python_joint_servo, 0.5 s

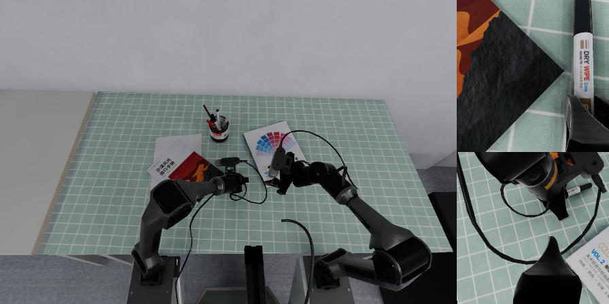R joints 24 72 -53 31 51 -64, 261 -99 202, 23 57 -79, 95 -30 6, 50. L joints -53 111 -66 45 39 -89, 329 42 13, 46 6 -88, 11 -99 -2, 14. Camera -101 33 949, 52 1 -86, 2 -100 0
right.servo_j([0.416, 1.253, -0.931, 0.536, 0.883, -1.111])
right.gripper.move(0.050)
left.servo_j([-0.917, 1.931, -1.156, 0.792, 0.676, -1.548])
left.gripper.move(0.014)

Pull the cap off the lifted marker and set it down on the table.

right.servo_j([0.451, 1.384, -1.025, 0.573, 0.940, -1.236])
left.servo_j([-0.878, 1.736, -1.057, 0.660, 0.629, -1.170])
left.gripper.move(0.000)
